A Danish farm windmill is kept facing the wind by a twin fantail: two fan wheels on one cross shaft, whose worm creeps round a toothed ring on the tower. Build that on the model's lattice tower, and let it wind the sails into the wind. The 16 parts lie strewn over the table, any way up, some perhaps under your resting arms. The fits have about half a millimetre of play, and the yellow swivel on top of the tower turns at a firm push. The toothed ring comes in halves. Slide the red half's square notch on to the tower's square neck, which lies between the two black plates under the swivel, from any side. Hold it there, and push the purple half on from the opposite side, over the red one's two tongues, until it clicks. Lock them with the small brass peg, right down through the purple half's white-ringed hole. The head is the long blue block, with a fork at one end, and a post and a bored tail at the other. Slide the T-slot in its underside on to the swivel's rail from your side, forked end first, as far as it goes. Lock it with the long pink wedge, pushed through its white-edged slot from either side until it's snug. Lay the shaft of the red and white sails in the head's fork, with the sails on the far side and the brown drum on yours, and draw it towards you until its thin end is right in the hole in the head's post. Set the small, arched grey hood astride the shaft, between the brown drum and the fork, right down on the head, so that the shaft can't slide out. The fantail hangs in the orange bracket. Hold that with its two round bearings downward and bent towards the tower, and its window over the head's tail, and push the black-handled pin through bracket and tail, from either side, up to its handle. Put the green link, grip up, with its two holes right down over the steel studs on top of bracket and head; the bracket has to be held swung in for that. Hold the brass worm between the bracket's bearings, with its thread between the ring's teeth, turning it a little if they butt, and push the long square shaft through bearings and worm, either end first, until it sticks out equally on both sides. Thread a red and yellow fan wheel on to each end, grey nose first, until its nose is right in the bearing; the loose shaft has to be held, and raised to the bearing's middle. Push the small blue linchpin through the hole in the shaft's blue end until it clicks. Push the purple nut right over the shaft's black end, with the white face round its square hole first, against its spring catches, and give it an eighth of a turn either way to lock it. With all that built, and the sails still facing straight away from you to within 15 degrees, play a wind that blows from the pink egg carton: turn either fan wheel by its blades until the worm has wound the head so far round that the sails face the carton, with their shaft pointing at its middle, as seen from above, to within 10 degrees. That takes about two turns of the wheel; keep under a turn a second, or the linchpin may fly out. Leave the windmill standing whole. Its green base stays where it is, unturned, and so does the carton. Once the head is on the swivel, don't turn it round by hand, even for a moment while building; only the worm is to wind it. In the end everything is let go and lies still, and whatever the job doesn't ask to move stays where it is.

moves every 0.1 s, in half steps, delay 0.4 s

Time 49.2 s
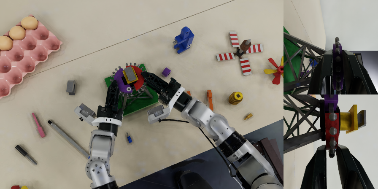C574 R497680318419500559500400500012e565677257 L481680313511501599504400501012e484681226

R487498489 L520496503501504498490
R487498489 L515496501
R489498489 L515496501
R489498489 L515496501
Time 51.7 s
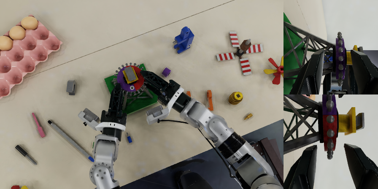C574 R497680317420501559499400500036e565678256 L483681308512503599504400502035e486682221

R565492454494500500500 L487478473513510522500
R539488470 L490490481508506514500
R542492475489500496500 L489492485505506519540
R554500471480500486500 L486490486510508525540
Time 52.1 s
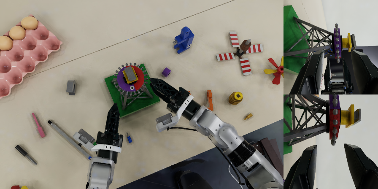C574 R504681312420503560497400502036e571678251 L481680296514501599510400500035e485683211

R554504471480500486500 L483494487508506524532
R552498475477500487500 L483490487510508525513
R560506478472502483500 L480486484512510530500
R571508478466502476500 L477482483515512538500
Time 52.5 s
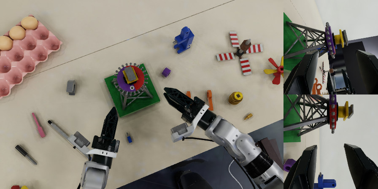C574 R513682306420510560493401508036e579676244 L480677293520496598521402492059e481682208

R569508481465502478500 L477482483515510538500
R568506485465504478488 L476482484515510538500
R569508488465504478488 L474482484515510538500
R569508488464504476493 L474480484515512538500
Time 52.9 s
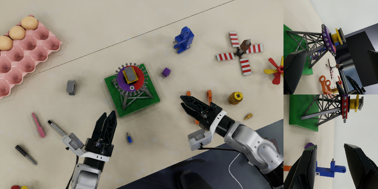C574 R524684301423529557482405523036e588670239 L478675291527494596537408484081e475681207

R570510490464504476500 L472480483515510538500
R569510492464504476500 L470480482515510538500
R572512496466504476500 L470482484517508539500
R574512496464506476500 L468480483517508539500
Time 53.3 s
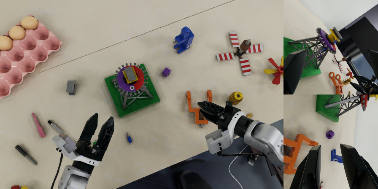C574 R537687297431555547466418545025e596660238 L475671288539492592557423470081e467677205

R574512498464506476500 L467480485517508539500
R573510500464506476500 L465478485517508539500
R572510502464506476500 L467478485517508539500
R571508504466506476500 L465478485517508539500
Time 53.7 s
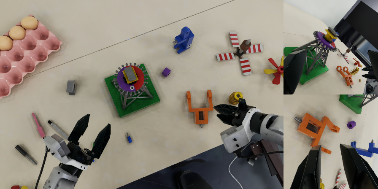C574 R547689295440572536456433560025e599652239 L473668285547493588568439459081e462674204

R571510506466506476500 L465476485519508539500
R571514506464506476500 L465476485518508541500
R568514507464506476500 L466476487519506539500
R551510502475506482500 L471482491513502527500
